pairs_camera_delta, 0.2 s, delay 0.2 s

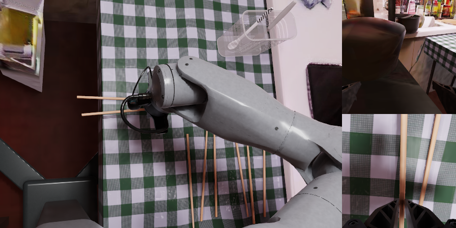R -56 -13 851, -31 14 94, -14 -99 10, 5. L -582 18 527, 20 -83 53, 91 36 21, 83. Camera 857, 31 -15 -94

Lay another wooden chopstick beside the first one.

R: position x=-3 y=-8 z=+0 rotation rx=-2.6 ry=+0.4 rz=+5.1 grip=-5
